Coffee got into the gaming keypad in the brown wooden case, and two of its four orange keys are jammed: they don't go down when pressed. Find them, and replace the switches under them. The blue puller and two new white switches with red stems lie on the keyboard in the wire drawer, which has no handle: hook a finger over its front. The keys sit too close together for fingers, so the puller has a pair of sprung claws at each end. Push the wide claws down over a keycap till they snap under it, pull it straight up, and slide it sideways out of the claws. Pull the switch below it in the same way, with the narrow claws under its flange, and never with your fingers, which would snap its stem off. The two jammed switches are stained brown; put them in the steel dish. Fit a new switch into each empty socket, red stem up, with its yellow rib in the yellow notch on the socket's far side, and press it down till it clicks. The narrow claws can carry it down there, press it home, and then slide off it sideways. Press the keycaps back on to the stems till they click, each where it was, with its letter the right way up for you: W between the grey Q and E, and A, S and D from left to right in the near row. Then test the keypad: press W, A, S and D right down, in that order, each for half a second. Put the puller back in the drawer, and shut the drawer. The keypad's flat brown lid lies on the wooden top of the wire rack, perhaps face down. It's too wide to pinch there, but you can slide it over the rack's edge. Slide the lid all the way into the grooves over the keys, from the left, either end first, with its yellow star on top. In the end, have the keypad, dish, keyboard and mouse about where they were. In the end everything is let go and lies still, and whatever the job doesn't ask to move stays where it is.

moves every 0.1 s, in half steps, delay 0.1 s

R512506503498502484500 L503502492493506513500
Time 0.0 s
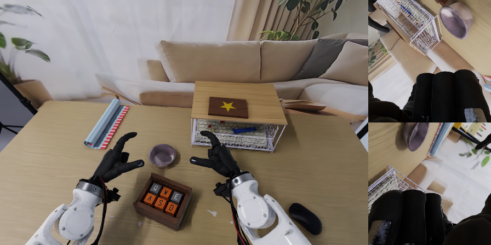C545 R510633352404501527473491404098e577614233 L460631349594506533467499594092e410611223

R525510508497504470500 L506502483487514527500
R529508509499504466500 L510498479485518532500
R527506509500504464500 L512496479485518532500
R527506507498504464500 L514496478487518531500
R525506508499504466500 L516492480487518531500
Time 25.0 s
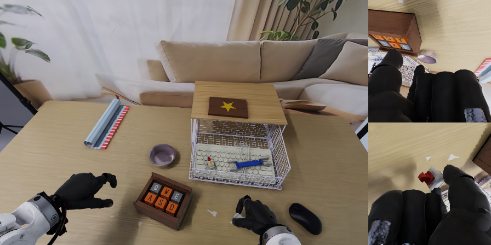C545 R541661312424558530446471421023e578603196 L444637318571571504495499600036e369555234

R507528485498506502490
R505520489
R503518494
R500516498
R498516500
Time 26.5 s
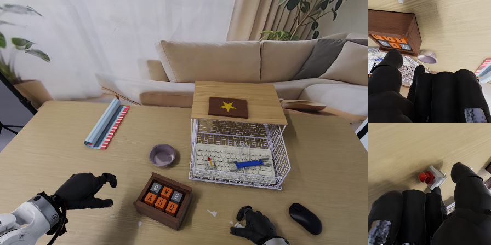C545 R542670309425558532444469423037e575603194 L444637318571571504495499600036e369555234

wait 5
R500476500
R500450500
R500442502508510501500
R500452500514520503500
R497472494517526504500
R497484494519526504500
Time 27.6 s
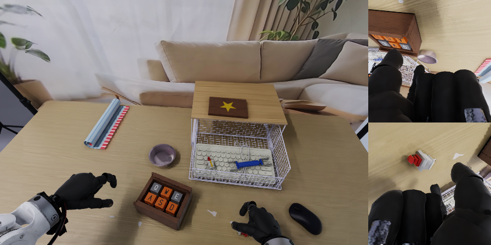C545 R543660310428555542437474427037e572601190 L444637318571571504495499600036e369555234

R497494492517526504500
R497498490517526504500
R495504492517528504500
R495508492517528504500
R495514494510520503500
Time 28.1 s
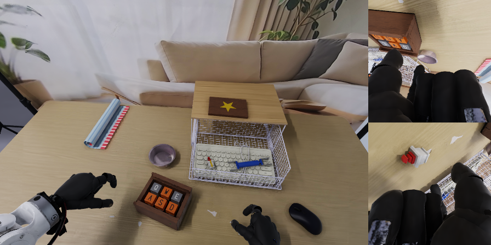C545 R543658309440544567421484441037e558601184 L444637318571571504495499600036e369555234

R497518494506512503500
R500516498506510501500
R500516498506510501500
R498512500506508501500
R498506500504504502500
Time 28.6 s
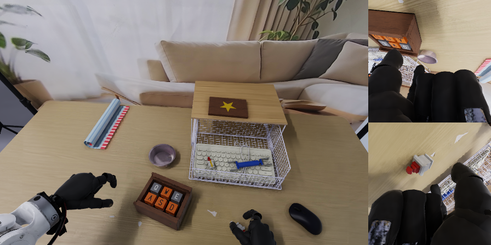C545 R543662308448538576415486449037e551602185 L444637318571571504495499600036e369555234

hold
hold
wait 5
R502506500500490500500
R504512498500480500500
R510516495498478498500
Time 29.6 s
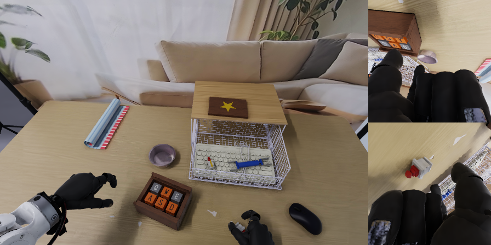C545 R542663308444536575417486445037e551602185 L444637318571571504495499600036e369555234

R510516495498478498500
R506530497500486498500
R506544499
R502536500
R500520500
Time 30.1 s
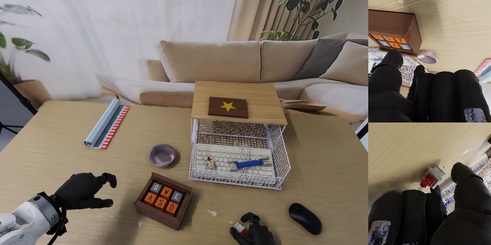C545 R543670308436537567424486436037e558603187 L444637318571571504495499600036e369555234

R500506500500500500462
R500502500500500500462
R500500500500500500484
R500500500500500500484
R500500500500500500484
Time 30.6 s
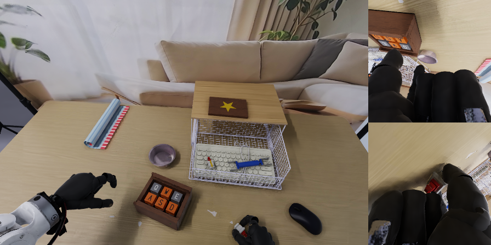C545 R544671308436537567424486436019e558604188 L444637318571571504495499600036e369555234

R500478500
R500456500
R500444498
R502444498
R502466498
R502488498
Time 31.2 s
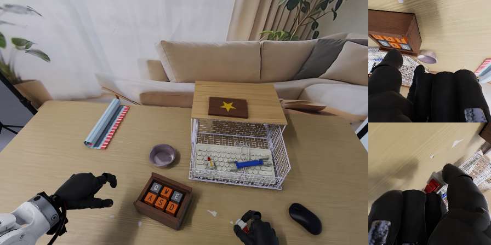C545 R543661308436537568424486436019e559601184 L444637318571571504495499600036e369555234

hold
hold
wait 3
R500488500493496491490
R498474500486494479490
R494476503483494476490
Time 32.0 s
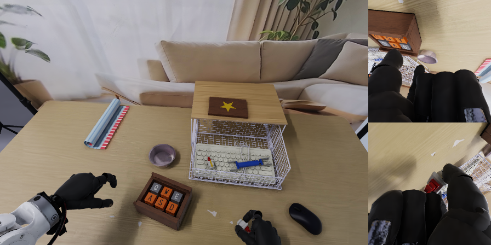C545 R544659307438544565424488436019e561600184 L444637318571571504495499600036e369555234

R490488503481492474490
R492498503479492472490
R492498505481492474490
R492504505481492474490
R492506505479494472490
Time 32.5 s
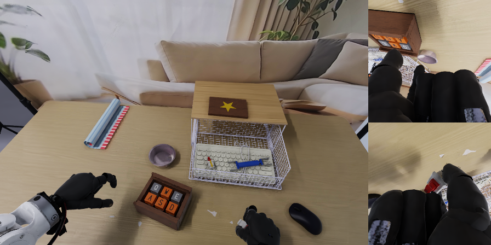C545 R544659307449570550426494433019e566601187 L444637318571571504495499600036e369555234

R492506505479494472490
R493504507479492474490
R493506507479492474490e494526539
R493504507479494474490e473528533
R492508501477496476490
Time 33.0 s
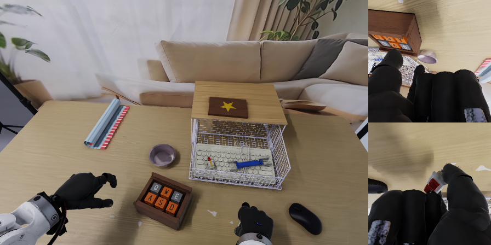C545 R544661307470590531429500429019e570607198 L444637318571571504495499600036e369555234

R492506505477496474490
R493504507477494474490e451526533
R489504507477494476490e441524528
R492506503476498476490
R490504505475496474490
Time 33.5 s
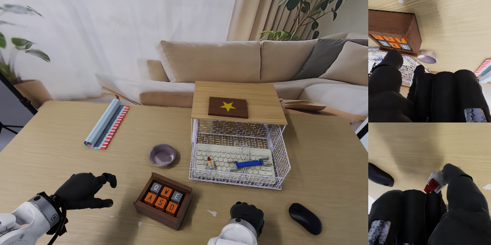C545 R545663306493599509432502427019e561613207 L444637318571571504495499600036e369555234

R489504507475494474490
R489506507475494474490
R491514507477496476490
R489520507480496480490e448506527
R490516505489496487490e453502509
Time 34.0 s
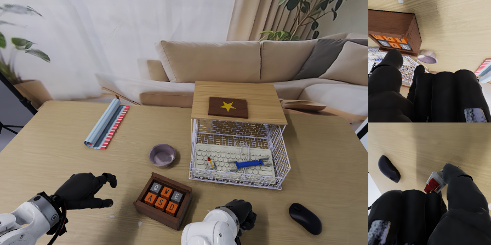C545 R544665307517598488435502424019e553617217 L444637318571571504495499600036e369555234

R492516503
R498516500
R498518498
R498518500e479498492
R498514500e477496490
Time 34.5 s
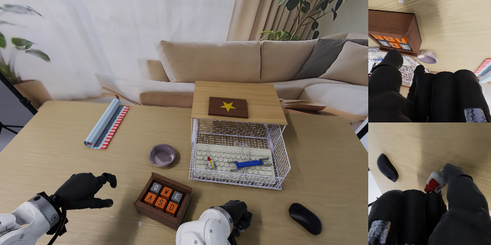C545 R543669308521597485436502423019e547617218 L444637318571571504495499600036e369555234

R498512496
R498510498
R498508500498500502524
R496504500498500502524
R496502502500500500517
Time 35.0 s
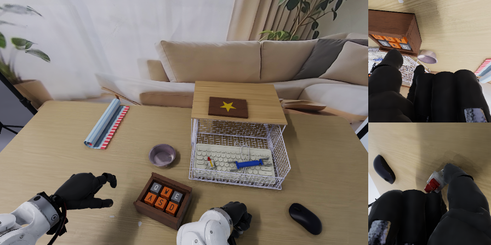C545 R544671307520597484435501424027e545617217 L444637318571571504495499600036e369555234

R496500502
hold
R496500502
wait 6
R500480500
R500460500
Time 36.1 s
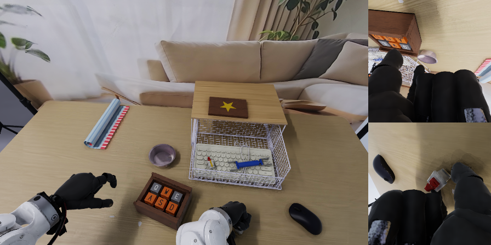C545 R543670307521597484436501424037e544617217 L444637318571571504495499600036e369555234

R500450500
R500450498
R492438519507498511500e471494491
R484426542514498521500e464496500
R478426563519502528500
